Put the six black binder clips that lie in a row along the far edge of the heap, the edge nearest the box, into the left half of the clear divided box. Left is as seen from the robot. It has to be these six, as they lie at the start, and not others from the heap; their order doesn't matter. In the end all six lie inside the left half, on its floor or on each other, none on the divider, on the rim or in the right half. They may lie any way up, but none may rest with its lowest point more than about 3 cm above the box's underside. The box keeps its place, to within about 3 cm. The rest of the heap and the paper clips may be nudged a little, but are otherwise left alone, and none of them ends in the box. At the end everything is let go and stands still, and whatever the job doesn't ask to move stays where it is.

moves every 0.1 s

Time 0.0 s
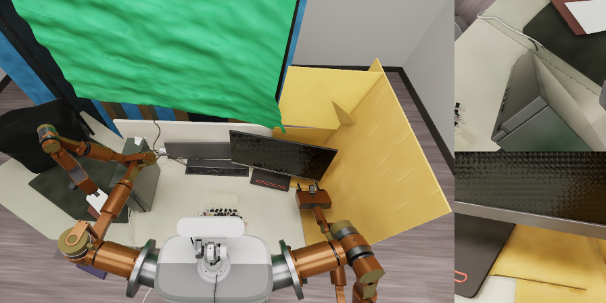C556 R604792390501536593600500499083e611777239 L355724356497600497430500571084e393721387

R494501502499499501500e499502503
R478505506498498506500e496506510
R455509511496495511500e493511520
R431511514493492515500e489516531
R410509515491489517500e485520541
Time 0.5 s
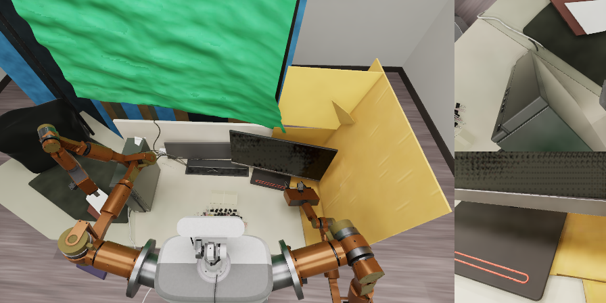C556 R582797395486542590598517508083e608782249 L355724356497600497430500571084e393721387

R393505512489486518500e482521550
R381501506486484518500e479520558
R374496496484482515500e476517565
R372491484484480511500e474513570
R379489473484480506500e472508573
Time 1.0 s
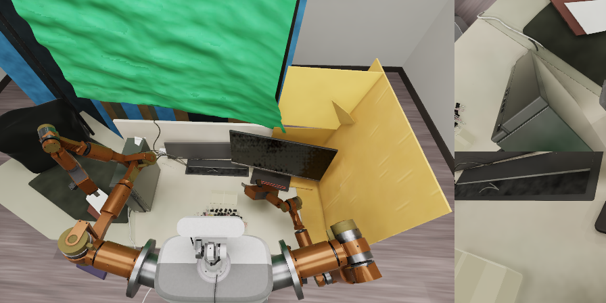C556 R520798393449556565585546526083e598790280 L355724356497600497430500571084e393721387

R391489464484480501500e470501576
R408491458485481495500e469495577
R428494457487484489500e469488576
R449497460491487484500e469482573
R468500468495491481500e470477568
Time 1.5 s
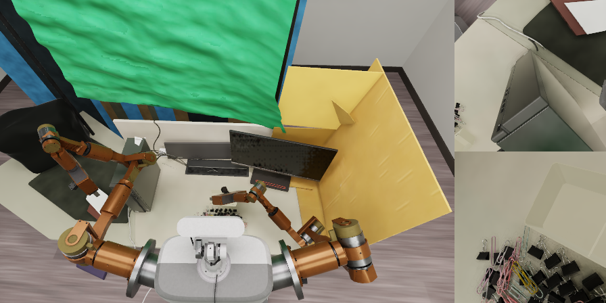C556 R481797372448578533584540537083e584785318 L355724356497600497430500571084e393721387

R484501477498495480500e472473562
R497500486501498479500e474470556
R506499495503500480500e476470548
R510497502505502483500e480472540
R511495505505503486500e484476531
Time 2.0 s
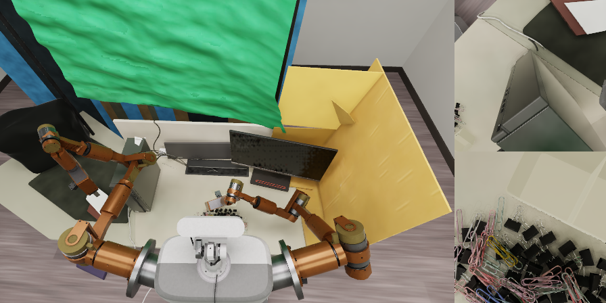C556 R483798368478591535593508536083e574772343 L355724356497600497430500571084e393721387

R509494505504502490500e487481522
R505495503503501494500e492489512
R501497500e496495505
R498499498
R498499498
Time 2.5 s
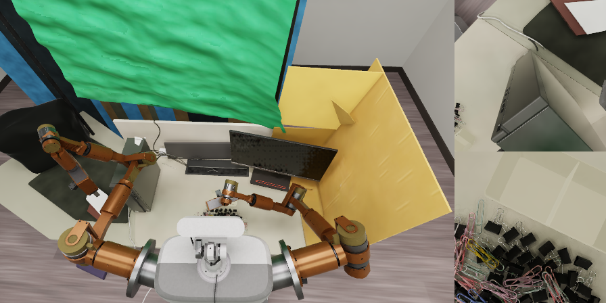C556 R485797370486591539594500535083e571768348 L355724356497600497430500571084e393721387

R499499498
R499499498
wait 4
R507504499496507500460
R515508497493515501460
R518509496492518501467
R518510495491517501484e501513481
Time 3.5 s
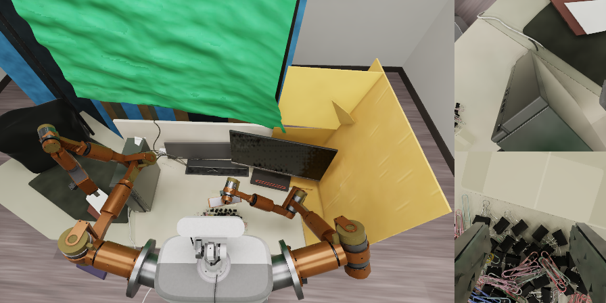C556 R490800368492594532599503515037e571770345 L355724356497600497430500571084e393721387

R518509495491517501493e501513481
R518510494491517500500
R518510495492517500500
R518510496492518501500
R517511496491518501500
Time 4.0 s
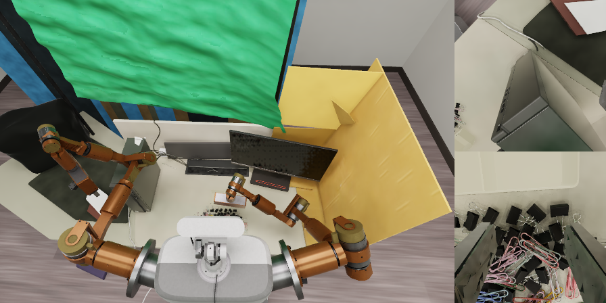C556 R500805366498598519598505482033e572776337 L355724356497600497430500571084e393721387

R517511495491517501500
R516513495492517500500
R514515496492517500500e508505494
R510517497491517501500e508504495
R508518498492517501500
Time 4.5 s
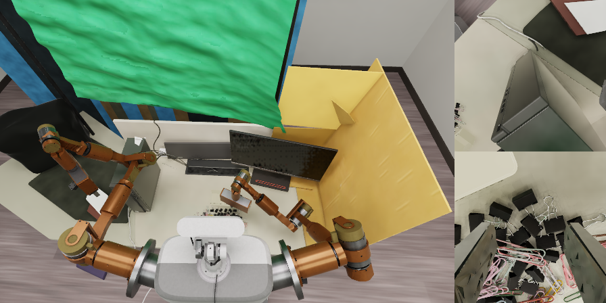C556 R507812364501600503587501451033e575779332 L355724356497600497430500571084e393721387

R504511499495510500500
R501510502498503500500
R499510505
R500510506e507498507
R501508505e507497508
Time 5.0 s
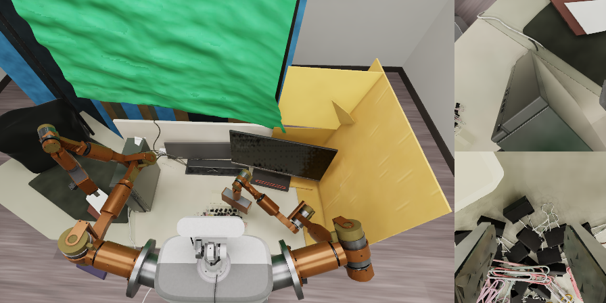C556 R507818365500600500584500446033e576780331 L355724356497600497430500571084e393721387

R501507505
R500506503
R500504502
R500504503
R500505503
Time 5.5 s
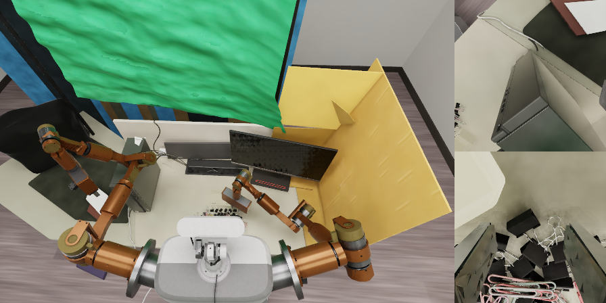C556 R507821366500600500584500445033e577779332 L355724356497600497430500571084e393721387

R500505502
R501502501e504498506
Re504498506
hold
hold
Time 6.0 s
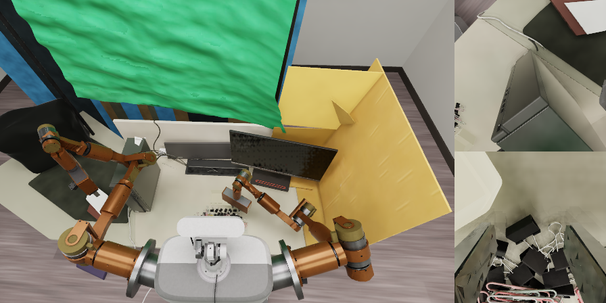C556 R508822367500600500584500446033e578779333 L355724356497600497430500571084e393721387

hold
R499502502500498500500
R499504503500496500500
R500504503500496500500
R500504503500497500500
R500504503500497500500
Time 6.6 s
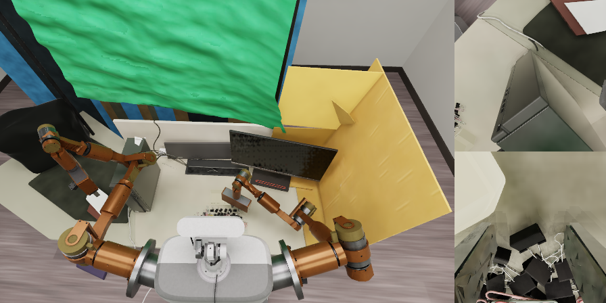C556 R507823368500600500587500450033e579779334 L355724356497600497430500571084e393721387

R500505501
R500505500
R500505500e504499504
R500505500e504498505
R501505500
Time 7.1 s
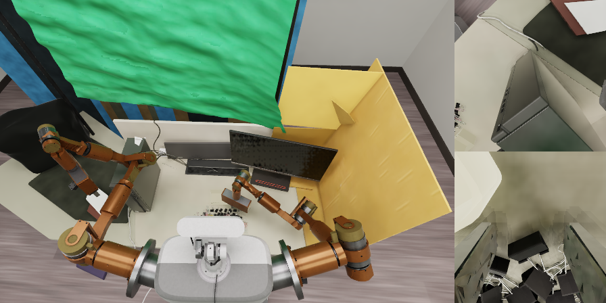C556 R507826368500600500588500452033e580778335 L355724356497600497430500571084e393721387

R501505501
R500504500
R500504500
R500503500
R500503500
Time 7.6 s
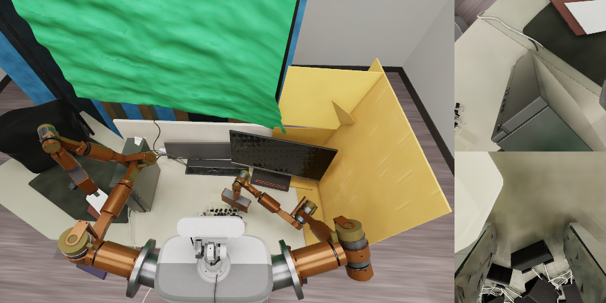C556 R507827369500600500587500451033e581778335 L355724356497600497430500571084e393721387

R500504500
R500504500
R500500500
R500500500
R500500500
R501499500
R501498500
hold
R499499497
R498499495501501499500
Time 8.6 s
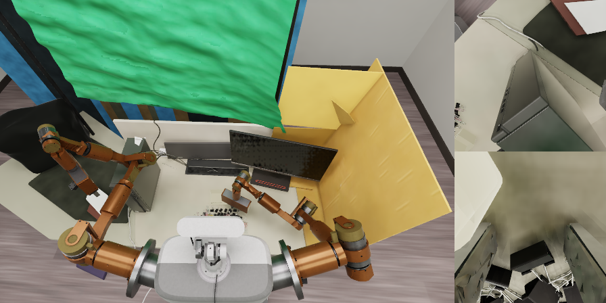C556 R507828369500600501587500451033e581778335 L355724356497600497430500571084e393721387

R498500496
R498500498
R499500499500500500479
R500500500500500500479
R500500500500500500491
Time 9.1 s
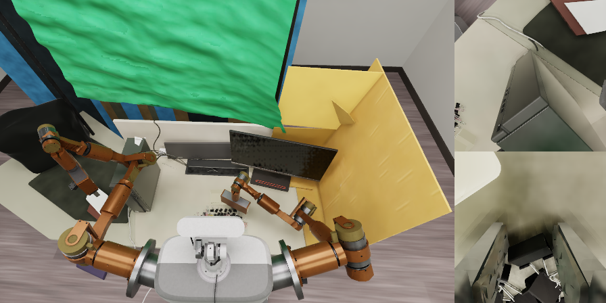C556 R506828368501600501587500451021e580779334 L355724356497600497430500571084e393721387

R500500500500500500492
R500500500500500500492
R500488500
R500477500
R500485500
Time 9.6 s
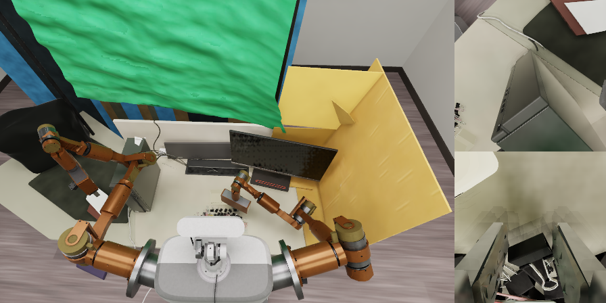C556 R507823367501600501587500451021e579778335 L355724356497600497430500571084e393721387

R500496500
hold
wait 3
R500485500
R500470501
R488471508500506501490
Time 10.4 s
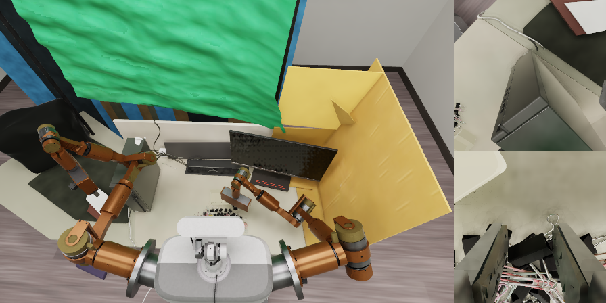C556 R506815367501600500586499449021e577776338 L355724356497600497430500571084e393721387

R476476515500512501490
R472478517500513500490
R471478517500513500490
R471478517500513500490
R472478516500513500490
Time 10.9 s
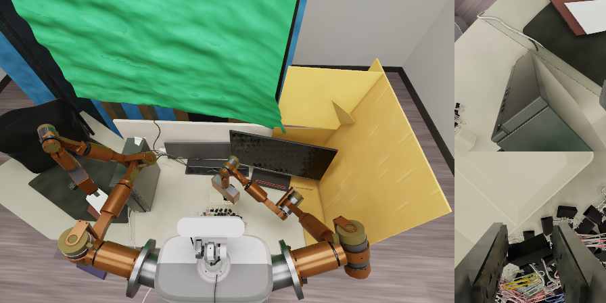C556 R493804376501600500571500430021e561768343 L355724356497600497430500571084e393721387

R472493517500512501490
R472508517500511501490
R477511514500509500490
R483519509500509500490
R488528507500510500490
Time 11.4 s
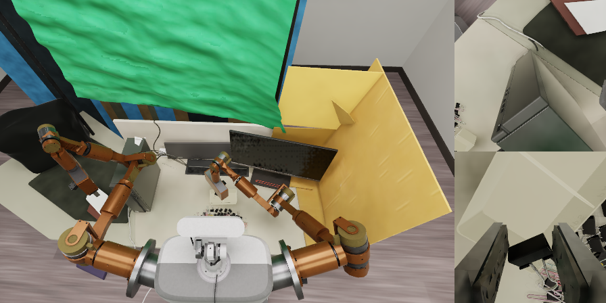C556 R481809384500600501556500417021e551762345 L355724356497600497430500571084e393721387

R491528505500508499490
R495524502500504499490
R498521500e503502500
R499518499e505502501
R499513500
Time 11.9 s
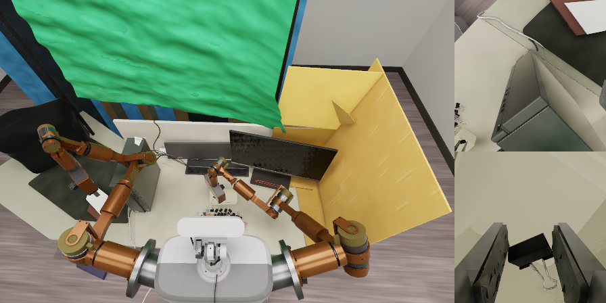C556 R479820385501600500551500414021e550763343 L355724356497600497430500571084e393721387

R500510500
R500509500
R500508500
R499506500
R499505500
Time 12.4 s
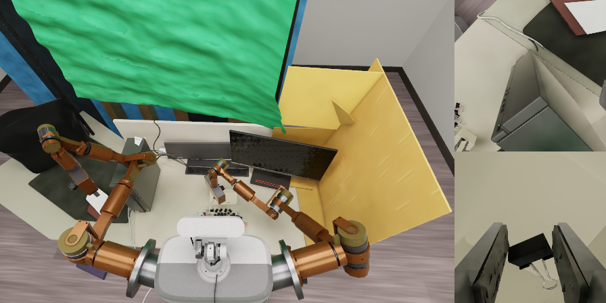C556 R479824385501600500551500414021e550763343 L355724356497600497430500571084e393721387

R500505500
R500505500
R500504500
R500502500500500500514
R500501499500500500508
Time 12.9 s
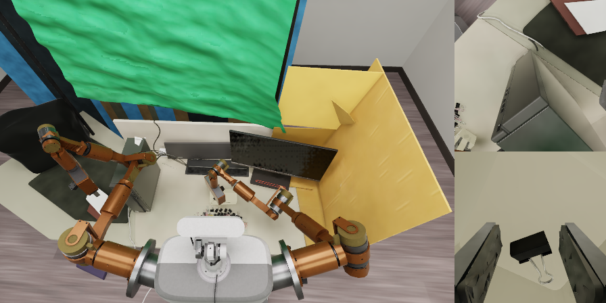C556 R479826385501600500551500414029e550764342 L355724356497600497430500571084e393721387

hold
hold
hold
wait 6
R500477501
R500455501
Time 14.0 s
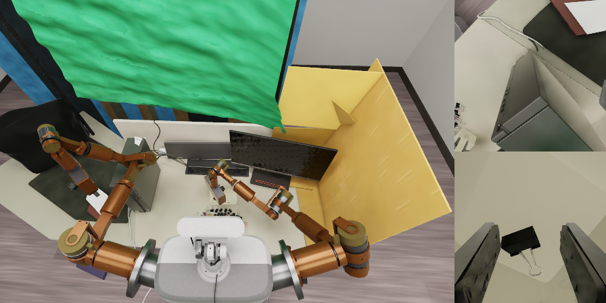C556 R479821384502600500551499414029e550763343 L355724356497600497430500571084e393721387

R495462491500491501500
R492478481500483501500
R492483478500481500500
R492484477500481500500
R493491483500481500500
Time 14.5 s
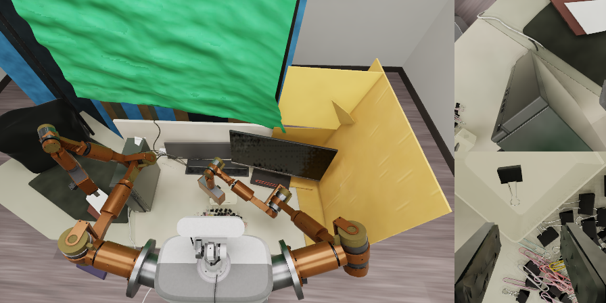C556 R475809376500600500574500433029e549762344 L355724356497600497430500571084e393721387

R495498489500481500500
R497502492500481500500
R498504492500481500500
R498506493500481500500
R498507494500481500500
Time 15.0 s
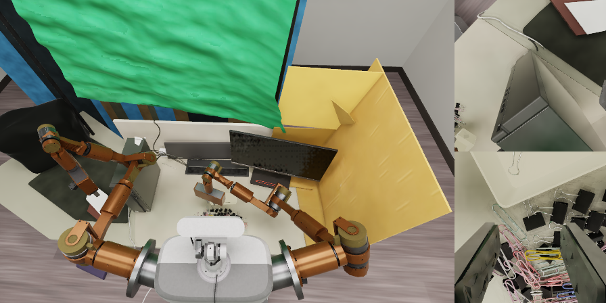C556 R473811371501600500593499464029e550761345 L355724356497600497430500571084e393721387

R498508495500481500500
R499509496500482500500
R499509498500482500500
R499510499500481500500
R500511500500489500500
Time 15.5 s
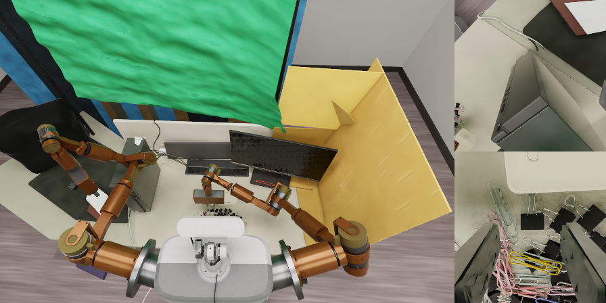C556 R472815369501600500600499496029e551761346 L355724356497600497430500571084e393721387

R501511501
R500510501e499506492
R500508501e499506491
R500507500
R500506500
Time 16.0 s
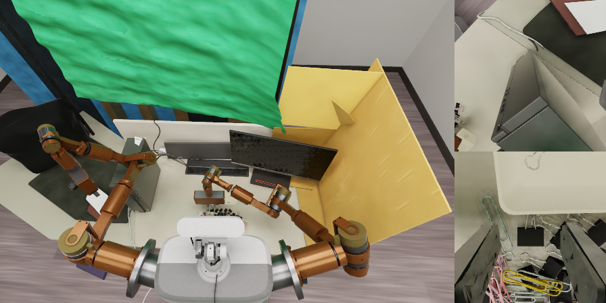C556 R473820371501600500600499498029e551763344 L355724356497600497430500571084e393721387

R500505500
R500505500
R500505501
R499503500
R500501500
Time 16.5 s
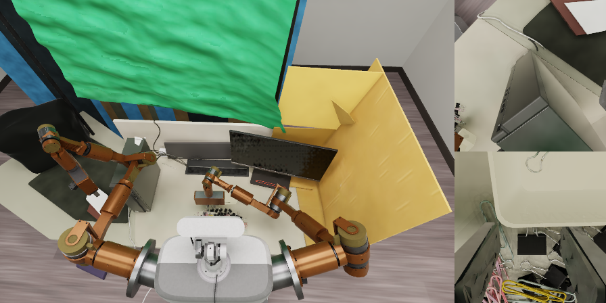C556 R473822371501600500600499497029e551763344 L355724356497600497430500571084e393721387

hold
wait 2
R500504499
R501508499
R501508499
R501508499
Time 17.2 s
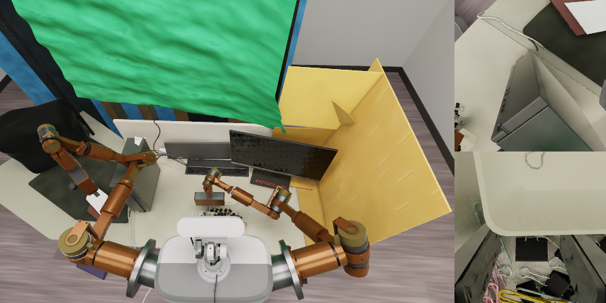C556 R473824370500600500600500497029e551764343 L355724356497600497430500571084e393721387

R500509500
R500506500
R500502496
R500500492
R500500490
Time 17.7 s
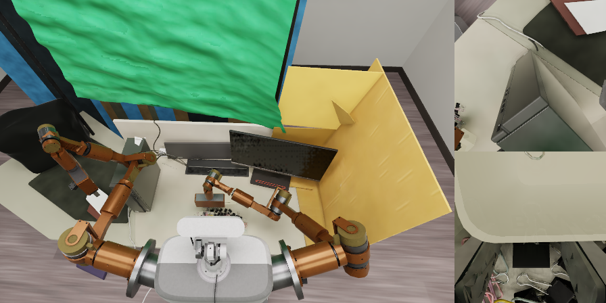C556 R473827369500600500600500498029e552765342 L355724356497600497430500571084e393721387

R500500493
R500500497
R500500499500501500483
R500500499500501500483
R500500500500500500493
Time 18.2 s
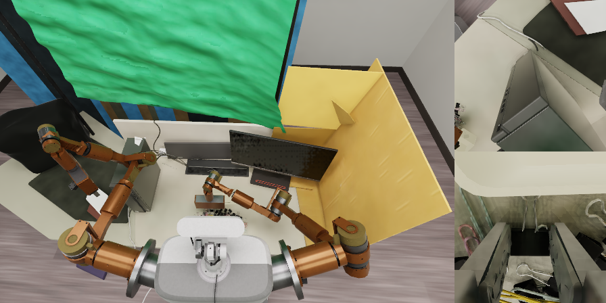C556 R473827367500600500600500497018e552766341 L355724356497600497430500571084e393721387

R500500500500500500494
R500500500500500500494
R500500500500500500494
R500496500500500500504
R500492500
R500491500
R500491500
R500490500
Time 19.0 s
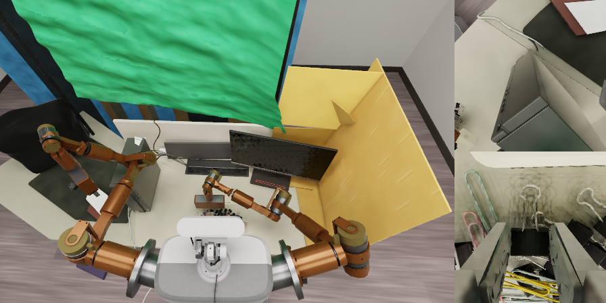C556 R473824366501600500600499497018e552766341 L355724356497600497430500571084e393721387

R500491500
R500496501
hold
hold
hold
R500485500
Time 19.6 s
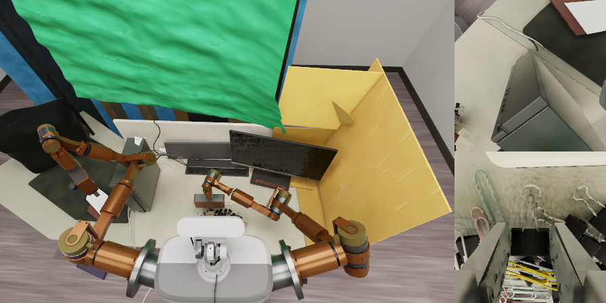C556 R473821366501600500600499497018e551765342 L355724356497600497430500571084e393721387

R500470500
R503473510
R507481519
R510484522
R509484522
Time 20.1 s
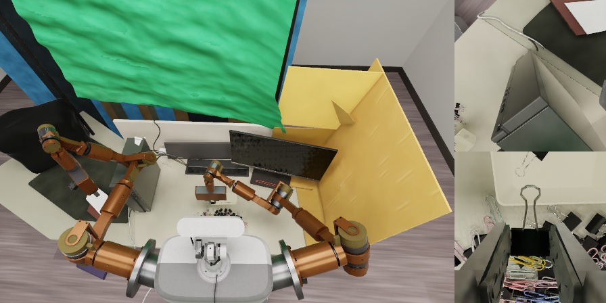C556 R476809373501600500600499497018e552761348 L355724356497600497430500571084e393721387

R509495521
R508505520e505501501
R506514515e504505496
R504521509
R502522503
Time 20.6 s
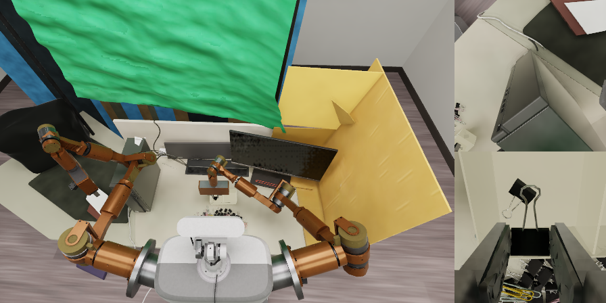C556 R479813381500600500600500497018e554760349 L355724356497600497430500571084e393721387

R500520499
R499517498
R500514498
R500511498
R500509499
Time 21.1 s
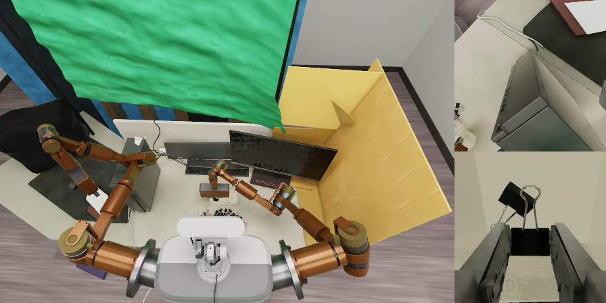C556 R479821381500600500600500497018e555763347 L355724356497600497430500571084e393721387

R499507499
R499507499e499505493
R500506499e499505493
R500506498
R500505499
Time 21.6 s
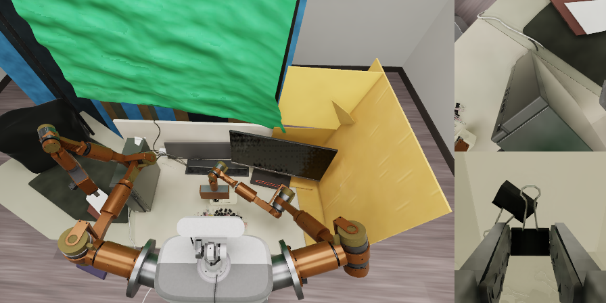C556 R479824380501600500600499497018e554764345 L355724356497600497430500571084e393721387

R500504500
R500502500501500500514
R499501500500500500508
hold
R500500500
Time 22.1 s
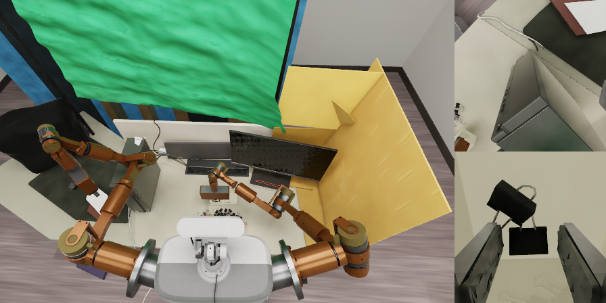C556 R479826380501600500600499497027e554764344 L355724356497600497430500571084e393721387

hold
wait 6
R500479500
R500460500
R499466492501493501505
R500480483501486501505
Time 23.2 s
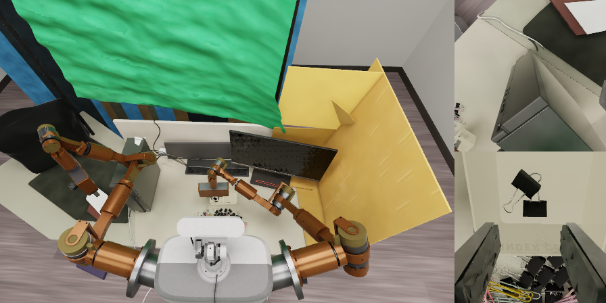C556 R478813378500600501600500504030e554762347 L355724356497600497430500571084e393721387

R501486479500483500500
R501487479500483500500
R500493483500483500500
R500499488500483500500
R500504491500483500500
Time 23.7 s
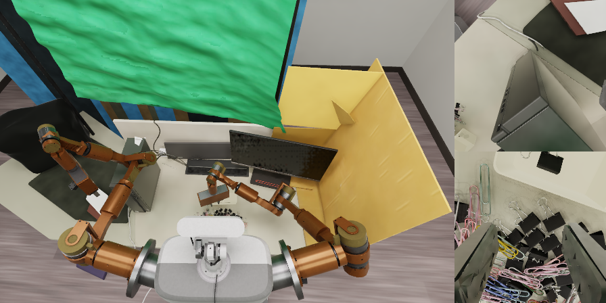C556 R478810369500600501593500536031e555763347 L355724356497600497430500571084e393721387

R500506491500483500500
R501508493500484499500e501504496
R500509495500484500500e501505495
R500510496500483500500
R500510497500483500500
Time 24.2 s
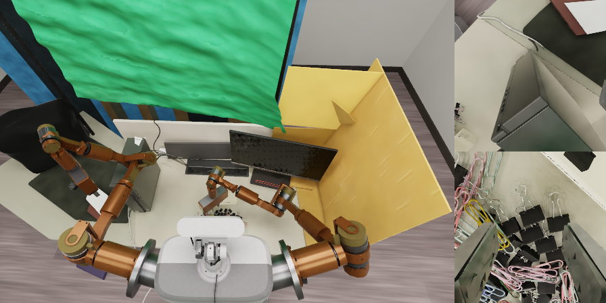C556 R478814365500600500577500564031e557764346 L355724356497600497430500571084e393721387

R500512501500491500500
R500512503
R501510503
R501508503
R500507502e498505493
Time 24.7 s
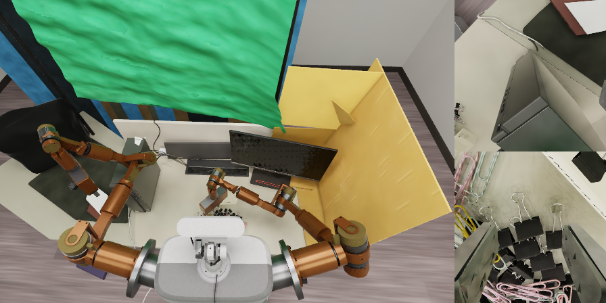C556 R478819367500600501574500567031e558765346 L355724356497600497430500571084e393721387

R500506501e498505492
R500505500
R500505502
R500505502
R500504501
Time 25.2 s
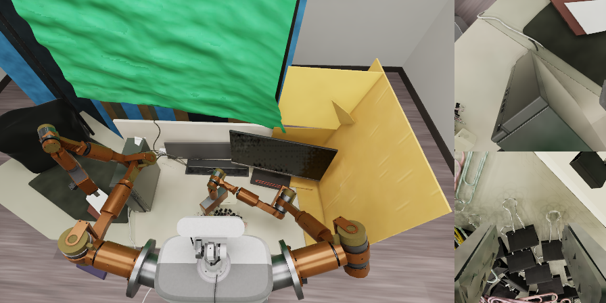C556 R479822368500600500574500567031e557766344 L355724356497600497430500571084e393721387

hold
hold
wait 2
R499503498501498500500
R497507496501496500500
R497508495500496500500
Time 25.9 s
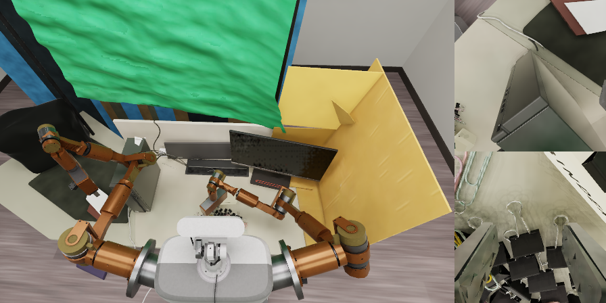C556 R478824367500600501572499570031e557767343 L355724356497600497430500571084e393721387

R498504497
R500506499
R500508500
R500509500
R502505498
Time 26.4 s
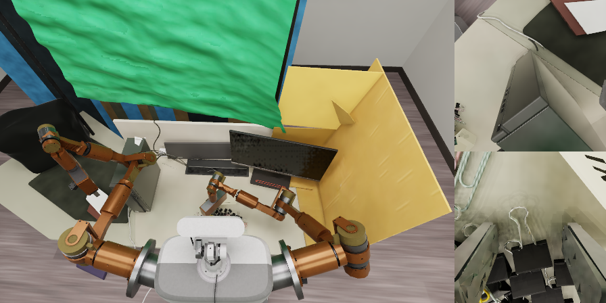C556 R477827366500600501571499571031e557768342 L355724356497600497430500571084e393721387

R504501496
R504500497
R503500498
R501500499500500500481
R500500500500500500481
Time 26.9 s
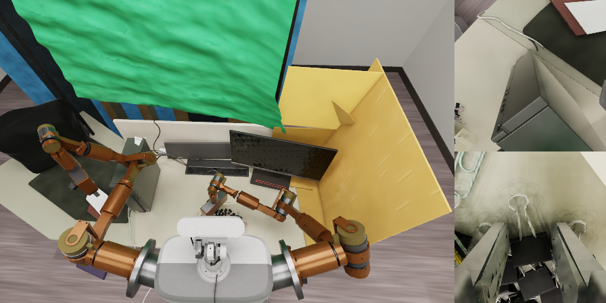C556 R478827365500600501570500571020e559769342 L355724356497600497430500571084e393721387

R500500500500500500492e498502496
R500500500500500500493e498502496
R500501500500500500493
R500496500
R500492500
